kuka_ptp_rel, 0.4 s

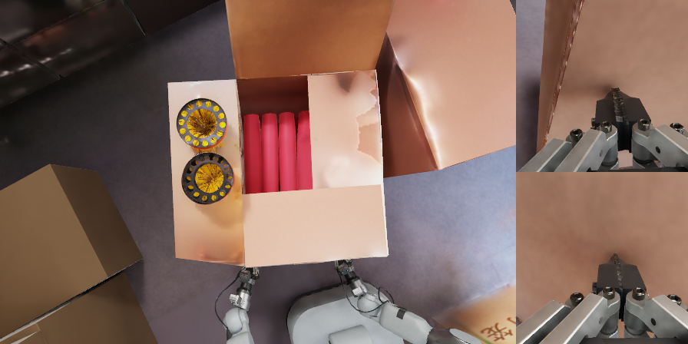R joints -59 75 -36 54 12 19 42, 401 -26 387, 90 18 -39, 32 -89 32, 0. L joints 58 -46 9 -52 -65 -14 36, 466 339 448, 74 -48 -47, -32 -87 38, 0. Camera 723 268 1794, 8 -2 -100, -24 -97 0

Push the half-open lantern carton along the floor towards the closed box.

R: PTP_REL {A1 1.59, A2 0.37, A3 -2.13, A4 -0.49, A5 1.51, A6 0.84, A7 1.24}
L: PTP_REL {A1 -0.37, A2 0.02, A3 -0.11, A4 0.15, A5 -0.14, A6 0.12, A7 0.34}
